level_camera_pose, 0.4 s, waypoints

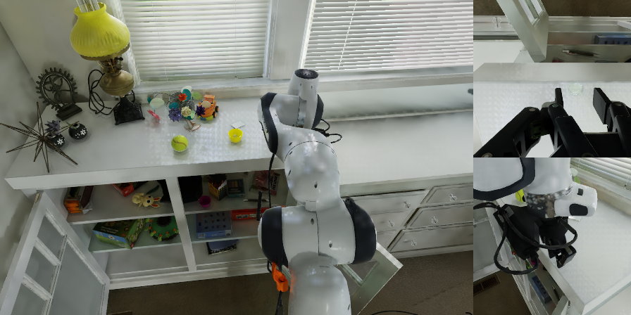R 199 762 805, -1 99 13, -99 0 -12, 37. Camera 793, 0 71 71, 100 -1 0
R550691451499599513401500488037

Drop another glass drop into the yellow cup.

R550696451498599514401500488038
